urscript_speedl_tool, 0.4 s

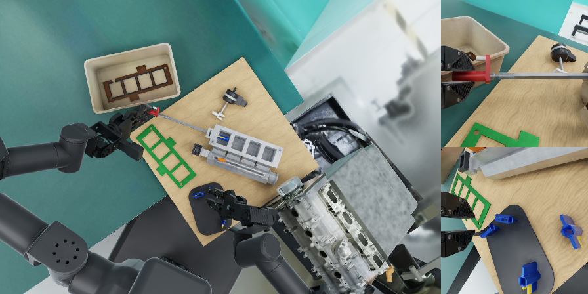R -34 1415 -105, -55 81 20, -26 6 -96, 18. L -250 1436 191, 55 67 51, -24 71 -67, 16. Camera 1532, 0 100 5, 100 0 0

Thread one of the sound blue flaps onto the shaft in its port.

speedl(in_tool([0.014, -0.026, 0.016, 0.05, 0.00, 0.20]), a=5) # right
rq_move(210) # right
speedl(in_tool([0.000, 0.000, 0.000, 0.00, 0.00, 0.00]), a=5) # left
rq_move(255) # left
